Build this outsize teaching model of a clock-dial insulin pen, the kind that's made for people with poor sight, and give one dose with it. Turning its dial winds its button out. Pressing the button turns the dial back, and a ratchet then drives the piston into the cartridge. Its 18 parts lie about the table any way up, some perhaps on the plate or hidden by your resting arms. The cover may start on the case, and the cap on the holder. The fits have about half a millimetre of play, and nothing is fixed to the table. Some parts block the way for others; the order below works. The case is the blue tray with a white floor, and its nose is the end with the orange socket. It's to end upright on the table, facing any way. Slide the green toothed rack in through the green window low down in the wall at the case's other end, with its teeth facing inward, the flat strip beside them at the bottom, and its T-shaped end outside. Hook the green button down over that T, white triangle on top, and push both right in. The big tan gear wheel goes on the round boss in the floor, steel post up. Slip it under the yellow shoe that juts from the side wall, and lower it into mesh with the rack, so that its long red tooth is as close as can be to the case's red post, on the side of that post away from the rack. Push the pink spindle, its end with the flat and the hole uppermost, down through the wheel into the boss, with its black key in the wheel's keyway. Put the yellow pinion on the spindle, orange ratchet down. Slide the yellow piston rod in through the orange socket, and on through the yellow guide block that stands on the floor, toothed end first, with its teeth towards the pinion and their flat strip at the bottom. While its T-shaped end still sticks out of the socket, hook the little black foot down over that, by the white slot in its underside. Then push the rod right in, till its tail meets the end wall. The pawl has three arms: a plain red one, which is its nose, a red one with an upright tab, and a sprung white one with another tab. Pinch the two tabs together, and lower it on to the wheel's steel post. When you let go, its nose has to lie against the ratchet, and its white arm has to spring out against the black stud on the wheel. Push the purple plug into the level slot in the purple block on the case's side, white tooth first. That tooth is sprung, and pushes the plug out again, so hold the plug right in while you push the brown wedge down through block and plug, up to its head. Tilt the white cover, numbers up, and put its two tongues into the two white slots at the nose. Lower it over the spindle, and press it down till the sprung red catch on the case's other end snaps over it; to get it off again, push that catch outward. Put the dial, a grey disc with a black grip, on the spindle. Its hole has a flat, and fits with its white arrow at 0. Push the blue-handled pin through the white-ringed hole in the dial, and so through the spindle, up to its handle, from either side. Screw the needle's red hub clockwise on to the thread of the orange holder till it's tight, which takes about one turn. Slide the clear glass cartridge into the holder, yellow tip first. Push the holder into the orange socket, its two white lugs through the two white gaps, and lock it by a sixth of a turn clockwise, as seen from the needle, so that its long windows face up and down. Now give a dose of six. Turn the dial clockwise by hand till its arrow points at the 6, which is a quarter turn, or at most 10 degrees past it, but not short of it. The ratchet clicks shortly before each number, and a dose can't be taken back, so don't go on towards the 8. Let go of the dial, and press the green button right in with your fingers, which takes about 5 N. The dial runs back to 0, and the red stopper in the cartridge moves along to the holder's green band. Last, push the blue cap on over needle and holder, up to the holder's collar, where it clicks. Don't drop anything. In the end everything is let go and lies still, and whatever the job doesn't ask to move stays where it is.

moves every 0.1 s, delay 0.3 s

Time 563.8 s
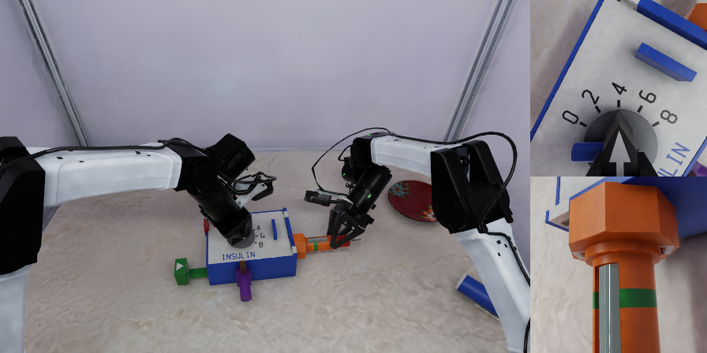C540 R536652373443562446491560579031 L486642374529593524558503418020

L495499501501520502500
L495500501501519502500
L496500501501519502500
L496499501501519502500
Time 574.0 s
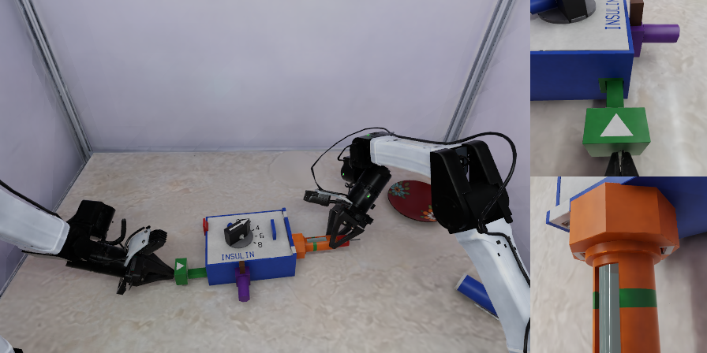C540 R535652373443562446491560579031 L451656357587549507510497401000

R495500500 L516501510503497502500
R495501500 L512501510504497502500
R495500500 L511500510504497502500
R495500500 L510500510504498502500
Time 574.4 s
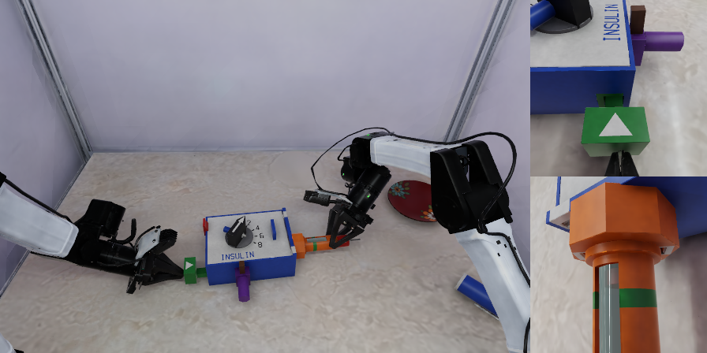C540 R535652373443562446491560579031 L456656357587549507510496401000

R495501500 L508499510505498501500
R495500500 L509499510505498501500
R495500500 L510498511505498501500
R495501500 L508499511505498502500
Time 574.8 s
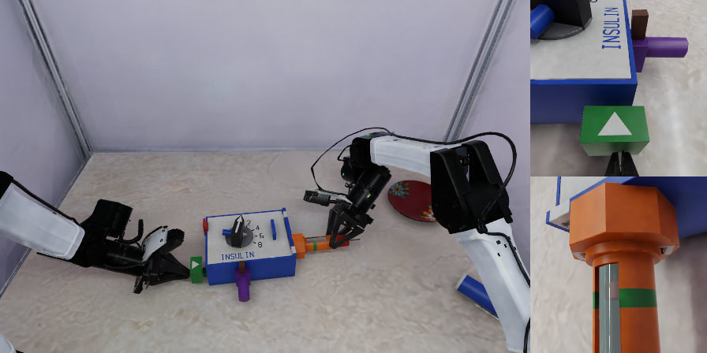C540 R535652373443562446491560579031 L459656357587550507510496401000

R495500500 L509499511505498502500
R496501500 L510498512505497502500
R495500500 L509497512506498501500
R495501500 L509496512506498501500
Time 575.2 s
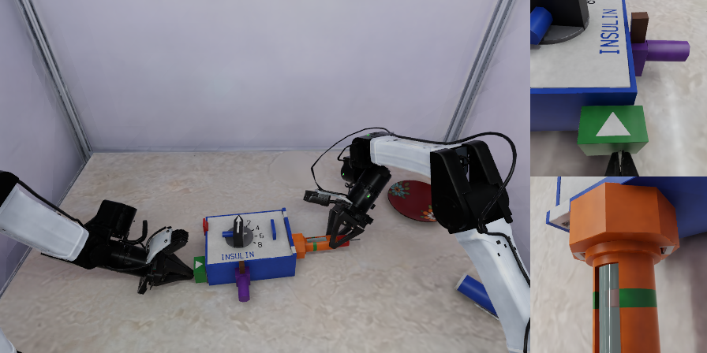C540 R535652373443562446491560579031 L461657357587550506510495401000

R495500500 L509495512507499500500
R495500500 L509495512508499500500
R495501500 L509494512508500500500
R495500500 L509494512509500500500
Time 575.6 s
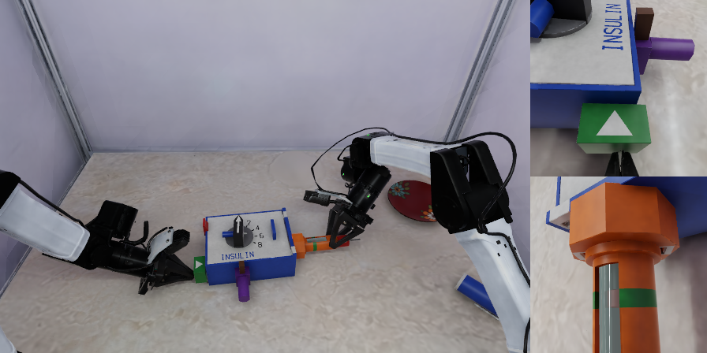C540 R535652373443562446491560579031 L461658357586551507512493401000

R495500500 L509494512509500500500
R495500500 L509494511509500500500
R495501500 L509494511509500500500
R495500500 L509494512509500500500
R495500500 L509494512509500500500
R495500500 L509494511509500500500
R495500500 L509494512509500500500
R496501500 L509494512509500500500
R495500500 L509494512509500500500
R495500500 L509494512509500500500
R495501500 L509494512509500500500
R497500500 L507495509507500500500
R499500500 L505497507505500500500
R499500500500500500520 L503498504503500500500
R499500500500500500520 L501499502501500500500
R499500500500500500519 L501499502
R506503501501499498500 L501499502
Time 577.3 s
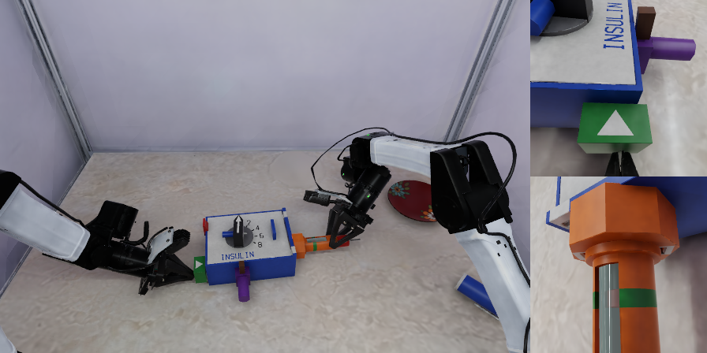C540 R535652373443562446491561579031 L461658357586551507513492401000

R520499510504501496500 L501499502
R527492516506503497500 L501499502
R533484522508506497500 L501499502
R536476526510507498500 L501499502
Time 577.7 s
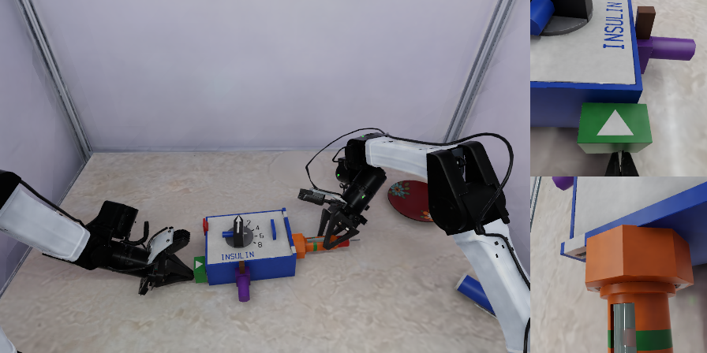C540 R531651372440558446489562578050 L461658357586551507513492401000

R534464517510506496510 L501499502
R530457506509504495510 L501499502
R526456496507503493507 L501499502
R536468486505505489500 L501499502
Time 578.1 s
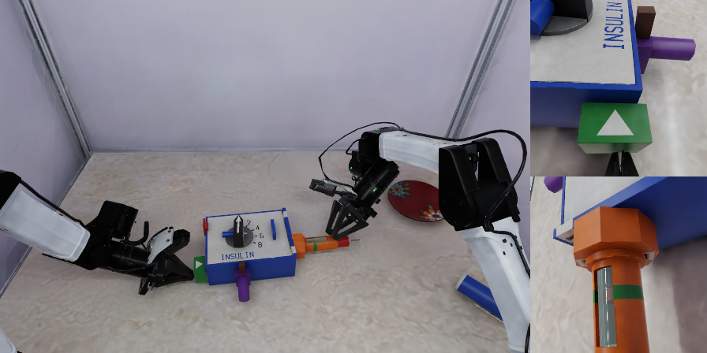C540 R537647378435559452495559581052 L461658357586551507513492401000

R546484478504508485500 L501499502
R553498476504510483500 L501499502
R556506482508511483500 L501499502
R555509486510511483500 L501499502
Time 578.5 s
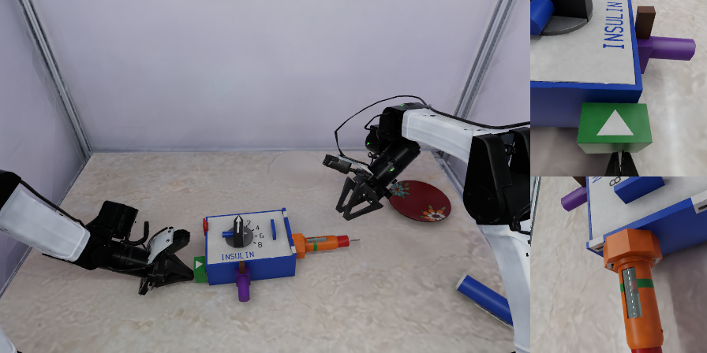C540 R542633378432562461500552585060 L461658357586551507513492401000

R553512487510511483500 L501499502
R554513487510511482500 L501499502
R555513487510512482500 L501499502
R554513486510511482500 L501499502
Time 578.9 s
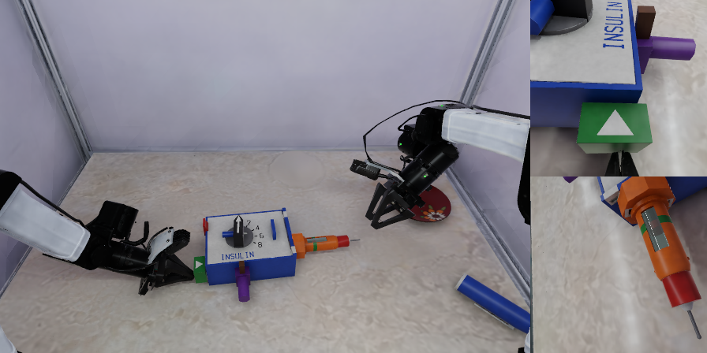C540 R555630370434570471515550586060 L461658357586551507513492401000

R555513485510512482500 L501499502
R556513485509512482500
R555514484508512482500
R556513484507512481500
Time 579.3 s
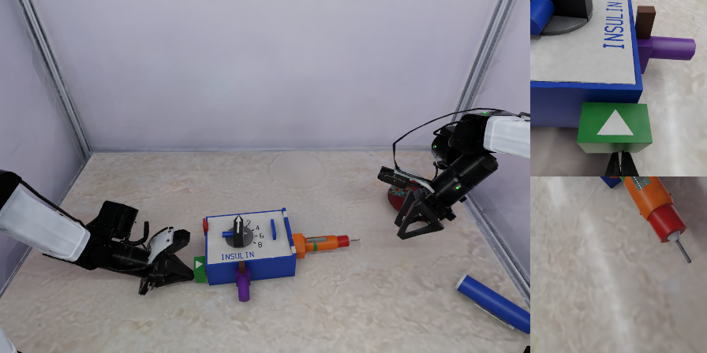C540 R567630364438577485530540586060 L461658357586551507513492401000

R556514482507512481500
R555514482506511481500
R556514480506512481500
R556514480506511481500
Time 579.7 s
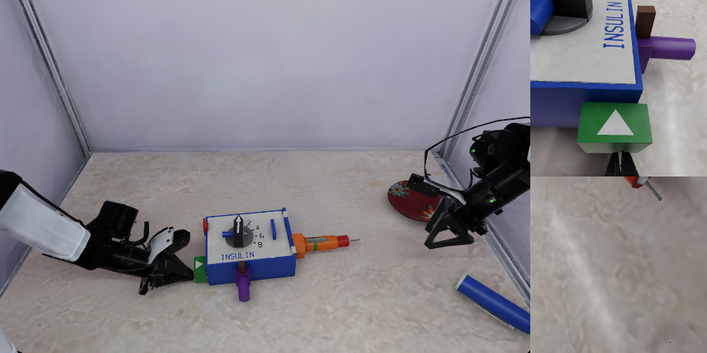C540 R580630359445584500545529584060 L461658357586551507513492401000

R555514479505510482500
R555519479504510482500
R553525479504509482500
R550529478502508483500
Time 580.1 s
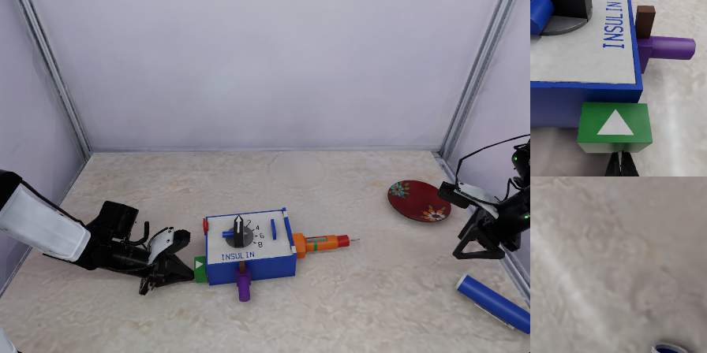C540 R593631353455588514560518578060 L461658357586551507512492401000

R539525484501505485500
R530526490500502487500
R523528494499500489500
R520531493498500490500
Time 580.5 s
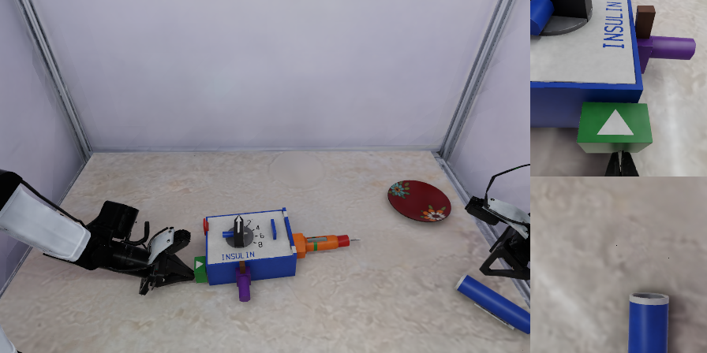C540 R605634347465590524570509571060 L461658357586551507512493401000

R520529494498500490500
R519526495498500490500
R518523495498500491500
R518522494497501491500
